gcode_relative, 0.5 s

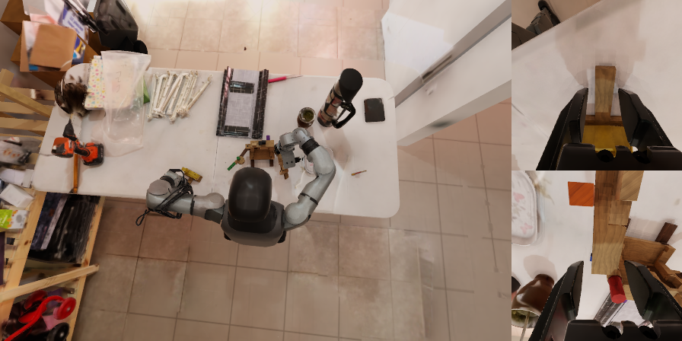R 290 -91 127, 5 1 -100, -31 95 -1, 44. L 99 352 12, -1 1 -100, 36 93 1, 33. Camera -8 -13 1044, 21 3 -98, 12 -99 -1

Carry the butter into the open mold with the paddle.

T1 G91 G1 X0.0 Y0.0 Z0.0 A0.0 B0.0 C0.0 S44.2
T2 G91 G1 X0.5 Y0.0 Z-0.4 A0.4 B0.1 C0.0 S6.5
